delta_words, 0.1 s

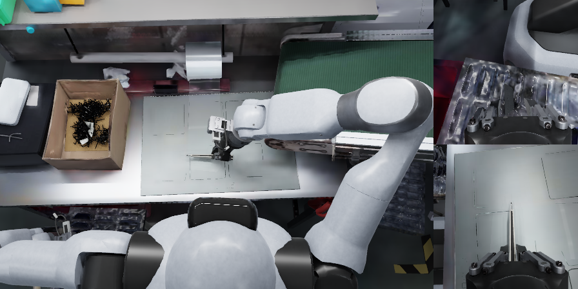R -1 1083 369, -34 94 2, 4 0 100, 14. L -411 1411 129, 49 87 8, 16 0 -99, 42. Camera 1116, 1 94 35, 100 -1 0

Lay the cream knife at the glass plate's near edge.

R right 4 up 17 near 3 tipaway 0 close 14 L up 11 near 1 tipaway 0 open 1
